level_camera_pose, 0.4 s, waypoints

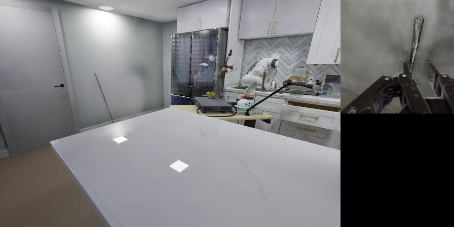R 1444 611 2234, -4 96 -26, 100 2 -7, 30. Camera 404, 0 31 95, 100 0 0
R861653809496596474600502493030

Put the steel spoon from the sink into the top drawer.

R860656807497597474600501492030
